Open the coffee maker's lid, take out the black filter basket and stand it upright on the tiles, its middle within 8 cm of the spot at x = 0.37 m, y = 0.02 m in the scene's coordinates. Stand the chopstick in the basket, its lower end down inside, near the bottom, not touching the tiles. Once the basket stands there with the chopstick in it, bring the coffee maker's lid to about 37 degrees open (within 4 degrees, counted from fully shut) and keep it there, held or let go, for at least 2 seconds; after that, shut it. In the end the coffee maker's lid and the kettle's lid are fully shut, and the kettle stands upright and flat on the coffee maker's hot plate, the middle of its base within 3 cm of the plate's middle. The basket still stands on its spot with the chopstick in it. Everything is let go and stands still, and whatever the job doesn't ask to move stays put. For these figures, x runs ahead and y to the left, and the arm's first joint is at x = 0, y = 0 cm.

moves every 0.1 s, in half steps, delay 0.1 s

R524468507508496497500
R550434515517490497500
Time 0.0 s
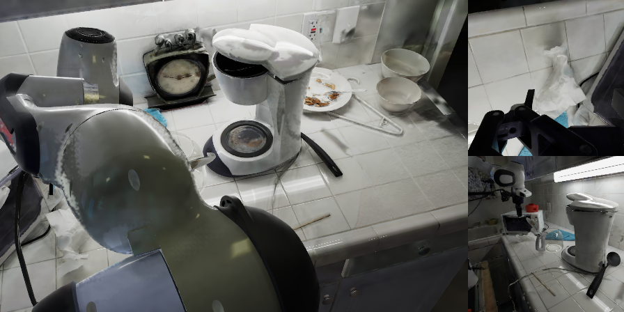C547 R417679383474596490404473492088e483587283

R572402523524486495500
R588380521530482495500
R598380520531482494500
R603388517531480494500
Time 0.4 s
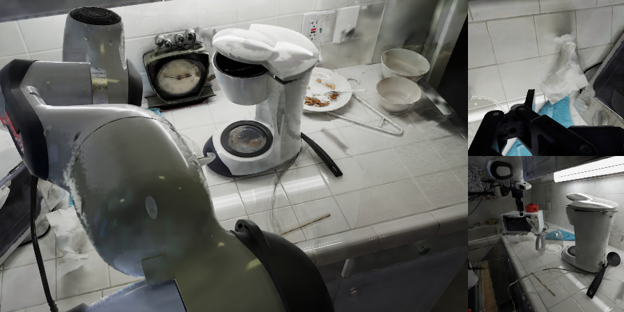C547 R425668388476597499404476484088e486589277

R602412516530480493500
R601432517527482493500
R586454514521484493500
R586470514520484494500
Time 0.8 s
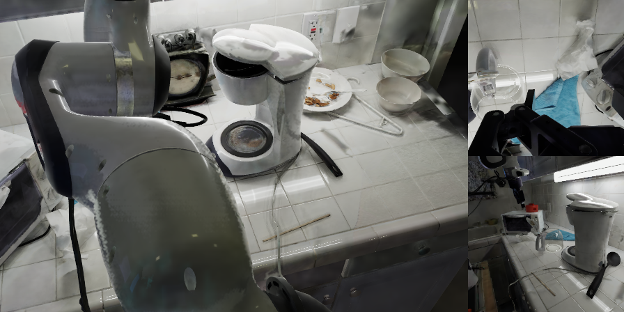C547 R439655391478597512405482473088e489592268

R591480516523484494500
R588488516523484494500
R594492518525484494500
R592496520525484494500
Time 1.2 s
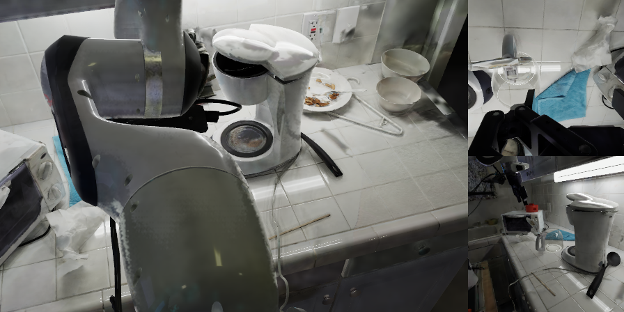C547 R451652394480596519407487466088e492594264

R589498520525486494500
R565498513521490495500
R557498510520490497500
R550498509517490497500
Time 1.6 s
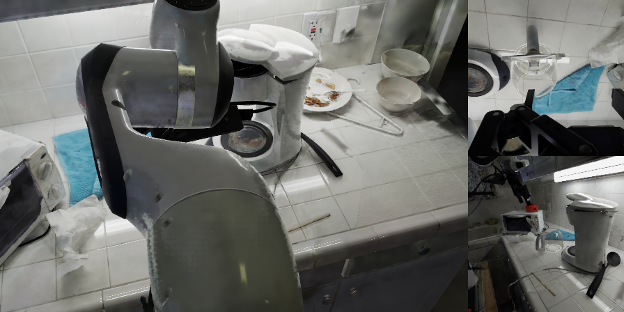C547 R462652397480594527409492460088e493595261

R547498509515490496500
R544498509515492496500
R537496508514494497500
R533496507513494496500
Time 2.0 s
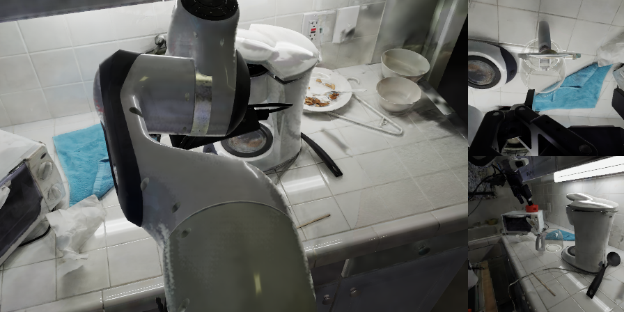C547 R468652399480593532410495456088e495597259

R531496505511494497500
R531496505511494497500
R531498505511494497500
R528498505511496497500
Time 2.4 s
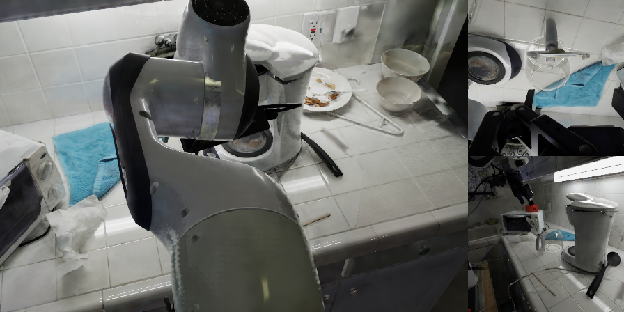C547 R471652400480592534411497455088e495597258

R521498501508496497500
R516498501507498498500
R511496500506498497500
R511496500506498497500
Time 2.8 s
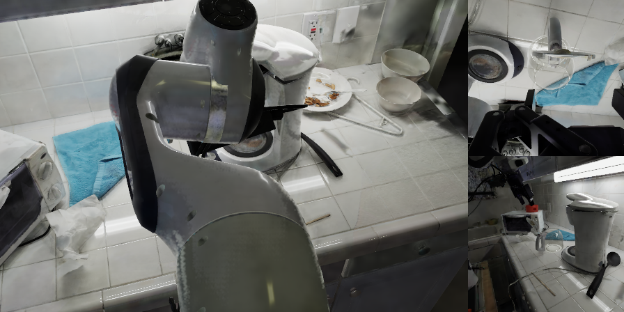C547 R472652400479591535411498454088e496598257

R511496500506498497500
R511498500
R507498498
R504500499
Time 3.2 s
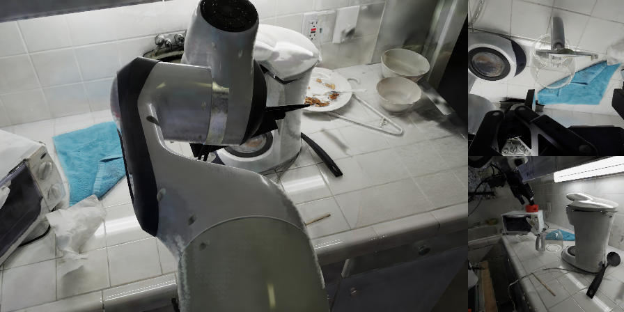C547 R474651400480591537412500453088e496598257

hold
hold
hold
hold
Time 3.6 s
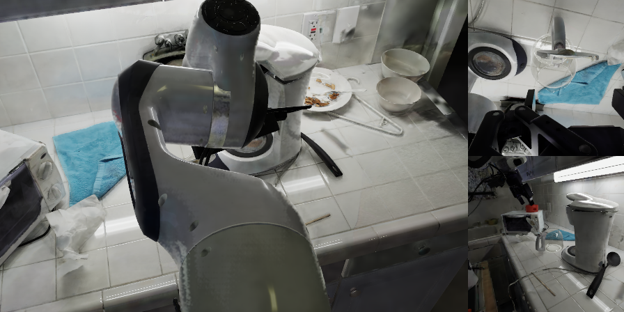C547 R474651400480591537412500453088e496599256

R504520484504504501480
R507538470506508503480
R508548457507510504484
R505536460507508504494
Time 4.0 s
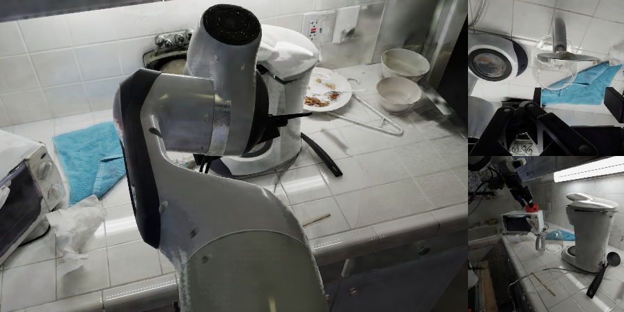C547 R475654399480590539411500454071e496600254

R504530462507508504480
R502524466507510504480
R501522470506510503484
R501520473506510503494
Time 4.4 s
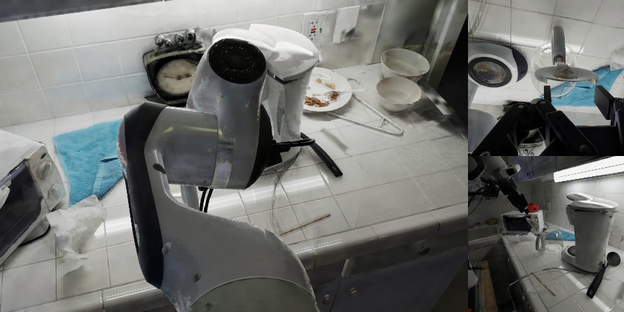C547 R476660394480588542410501456051e495604247

R500516477503510503500
R500514480503510503500
R501514484503510503500
R501514484503510503500
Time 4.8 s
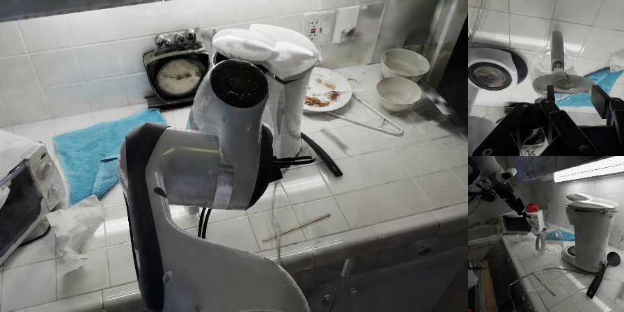C547 R476662391480587544409500458048e495608243

R501512484501510501500
R501508487501508501500
R501502493501508501500
R501498496500506500500
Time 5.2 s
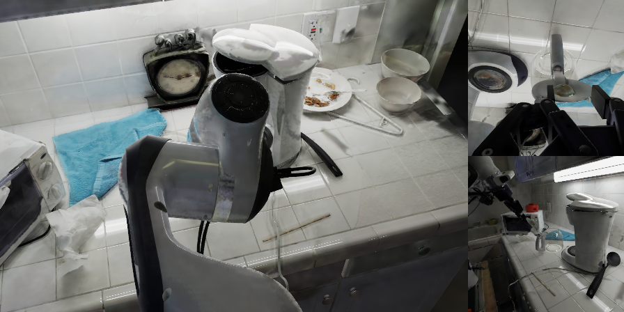C547 R476664389480587546409500459048e495610240

R500498497500506500500
R500498500500506500500
R500498500499506501500
hold
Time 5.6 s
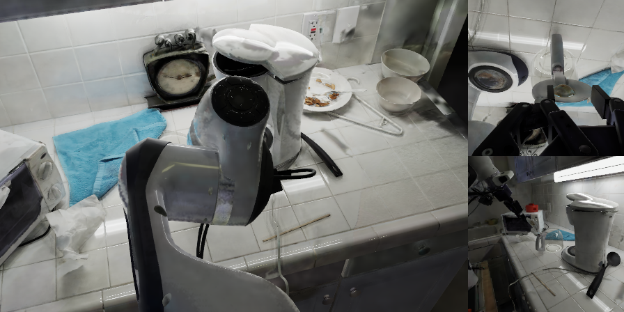C547 R476664389480586546409500460048e495610239

hold
hold
hold
hold
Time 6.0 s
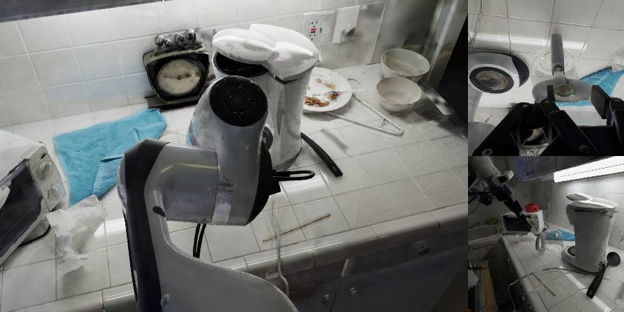C547 R476664389480586546408500461048e495610239

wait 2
R496526510503500500500
R492554523504498501500
R485564538
R481568551503498503500
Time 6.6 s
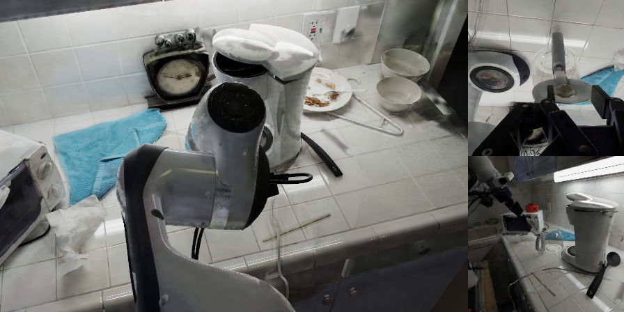C547 R476667390481585548407501462048e494609240

R475548565
R467532577
R460520584497496503500
R457510590496496504500
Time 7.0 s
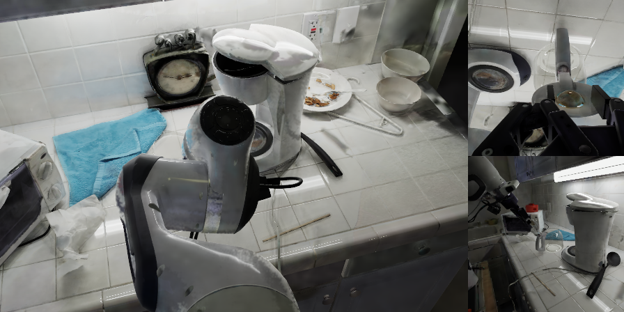C547 R473673397482584551407502462048e494603248

R458506595496498504500
R458506598496498504500
R458508598496498504500
R459512597494500506500
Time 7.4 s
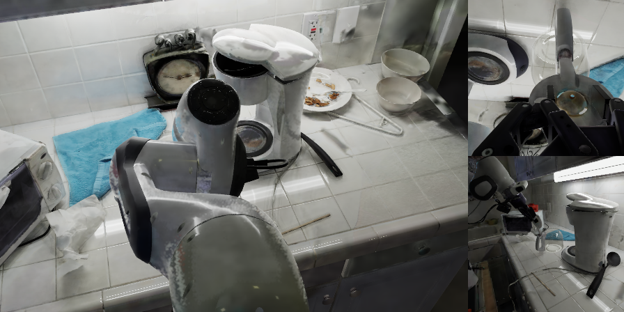C547 R468674407481584551408503461048e494596261

R471530570494500506500
R484546543496500504500
R496560516
R501562496
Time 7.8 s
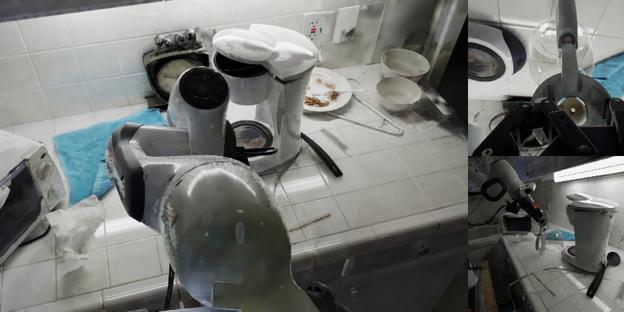C547 R465677415481585549408502462048e493591272

R503558486
R498542487500496506500
R497536489500496506500
R496530490501496504500
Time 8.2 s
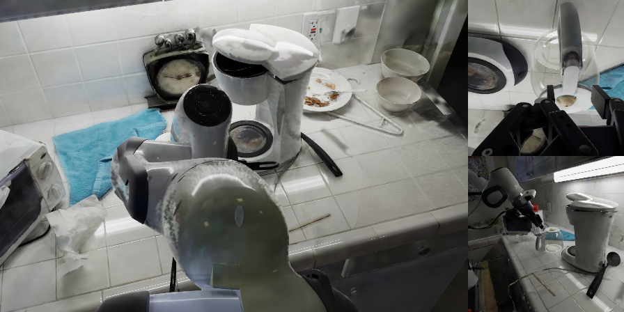C547 R467685413482585549407502463048e493590275

R496530490501496504500
R496528490501494504500
R497526492500494503500
R497524492500494503500
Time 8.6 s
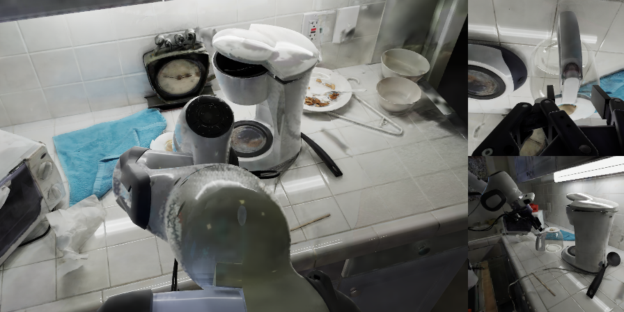C547 R468688412482585549407502463048e493590275

R496524493
R496522493
R496518496
R496514499
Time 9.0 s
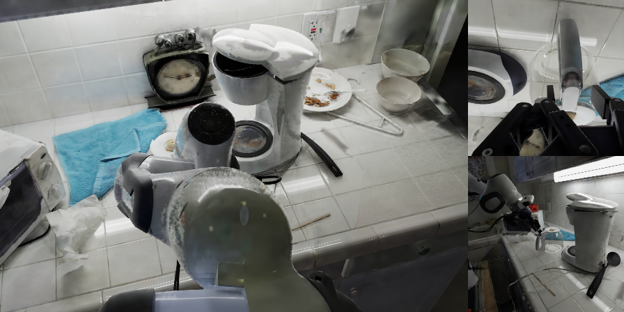C547 R468691410482585549407502462048e493590275

R493510502
R493508502
R492506503
R493506502
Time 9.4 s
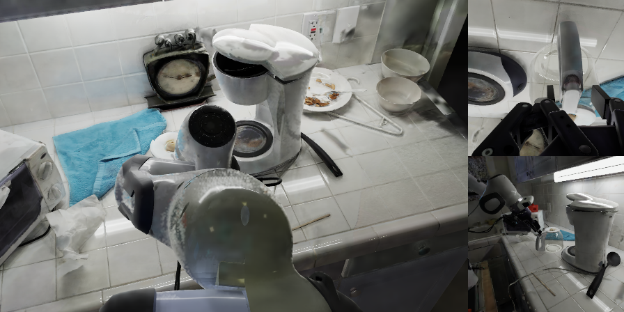C547 R468691410482585549407502462048e494590275

R494506503
R497506503
R499504501
hold
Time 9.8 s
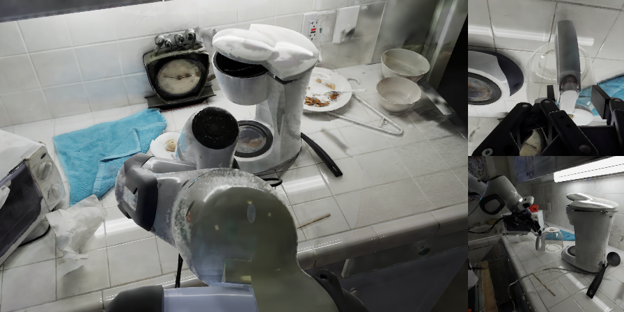C547 R467692410479585549408500461048e495591275

hold
hold
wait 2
R496520510
R490536519
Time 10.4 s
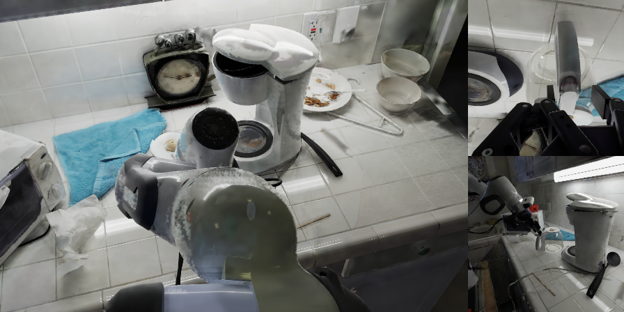C547 R467692410479585549408500460048e495590277

R492540517
R492546520
R493542521
R495532520
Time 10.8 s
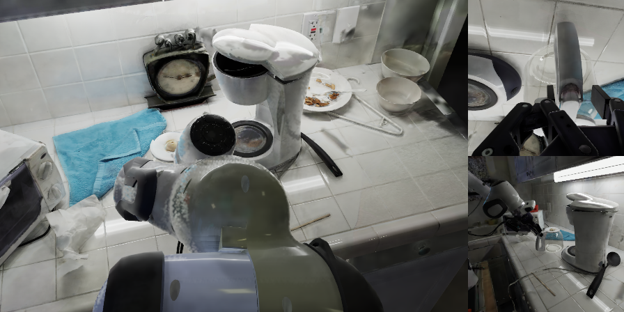C547 R466697412479585549408500461048e494589283

R495526520
R496520521
R496516521
R496512521
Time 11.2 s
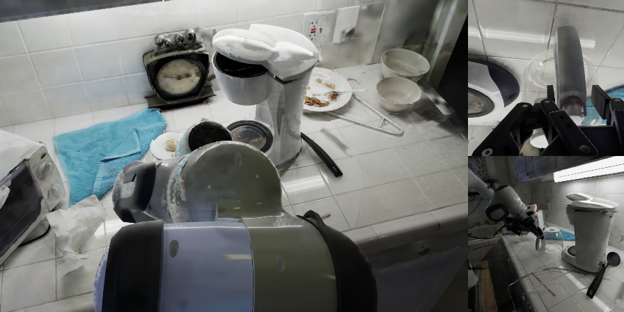C547 R465702413479585549408500461048e494588289

R496510521
R496510521
R497510520
R497508517
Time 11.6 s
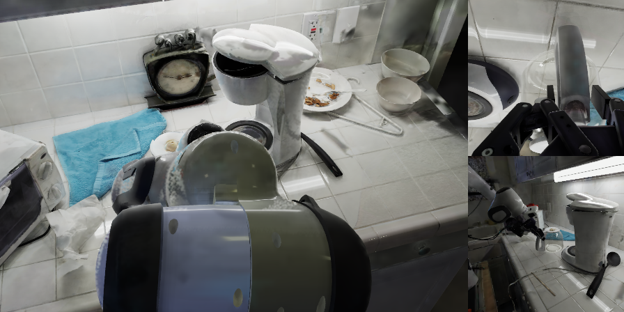C547 R464704415479585549408500461048e493588293

R499504516
R499498513
R500496511
R500494508500498500460
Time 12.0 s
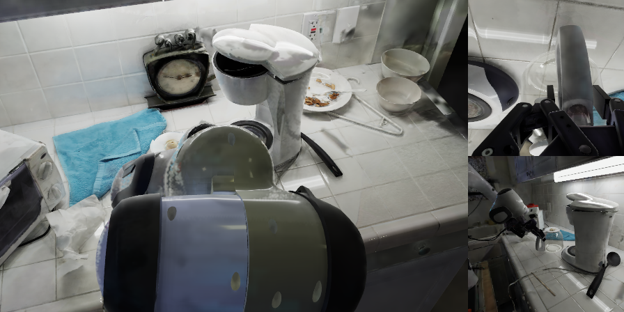C547 R464706416480585549408500461048e493588295

R500496508500498500460
R499496507500498500460
R499498504499500501465
R499500501499500501471
